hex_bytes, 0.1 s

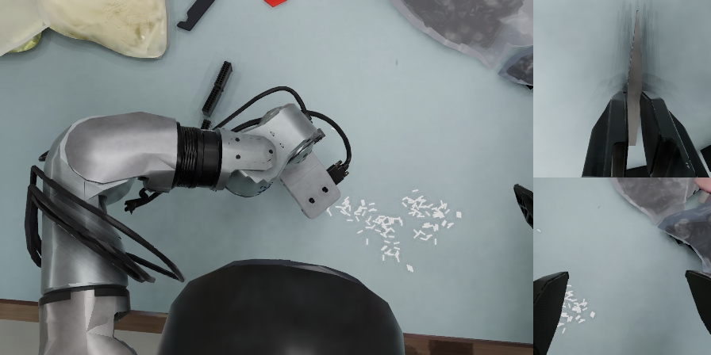R 305 521 95, -25 60 76, 95 1 31, 82. L 9 674 151, -7 100 7, -78 -1 -63, 9. Camera 687, 0 98 18, 100 0 0

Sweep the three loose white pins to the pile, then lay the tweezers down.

8008008008008008000008007B6800803804845E44
